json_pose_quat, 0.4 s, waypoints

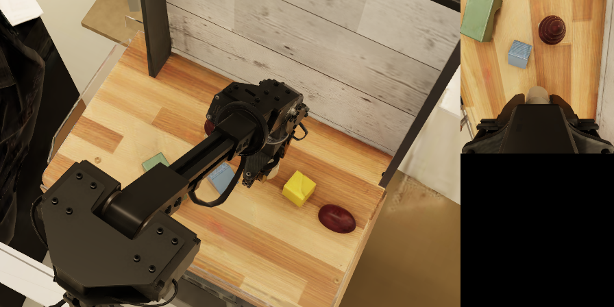R 303 -33 71, 0 0 -100, 100 -9 0, 28. Camera 6 -139 864, 33 17 -93, 47 -88 0
{"arm": {"position": [0.303, -0.033, 0.071], "rotation": [0.000, 0.738, 0.675, 0.003], "gripper": 0.028}}

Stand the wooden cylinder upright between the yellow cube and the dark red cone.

{"arm": {"position": [0.317, -0.019, 0.033], "rotation": [-0.010, 0.710, 0.704, -0.006], "gripper": 0.017}}
